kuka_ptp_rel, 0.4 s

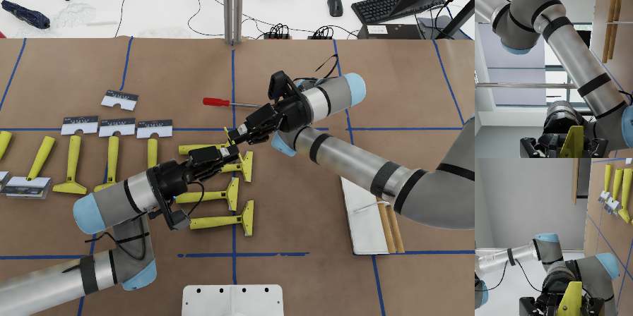R joints 42 -27 28 69 138 132, 437 -2 268, -41 91 0, -1 -1 -100, 28. L joints -20 -121 -82 -200 -79 77, 399 3 268, 41 -91 0, 0 0 -100, 27. Camera 188 6 779, 36 -2 -93, -2 -100 2

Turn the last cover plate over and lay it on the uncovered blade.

R: PTP_REL {A1 -0.20, A2 0.00, A3 0.04, A4 -0.02, A5 0.09, A6 -0.04}
R: GRIP(0.0)
L: PTP_REL {A1 0.30, A2 3.36, A3 -3.21, A4 0.93, A5 -0.05, A6 -0.07}
L: GRIP(44.0)
